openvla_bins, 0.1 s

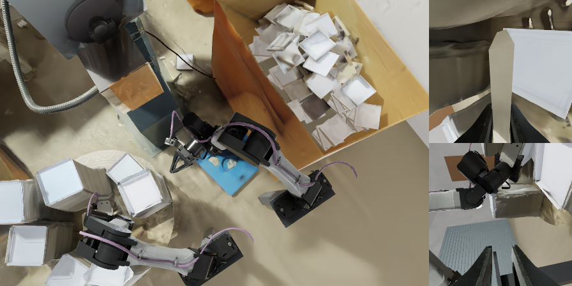R -143 94 1069, -67 74 3, 14 9 99, 18. L -457 323 1171, -67 25 70, 73 2 69, 15. Camera 1319, 0 -19 -98

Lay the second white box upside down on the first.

128 128 128 128 128 128 52 128 128 128 128 128 128 37
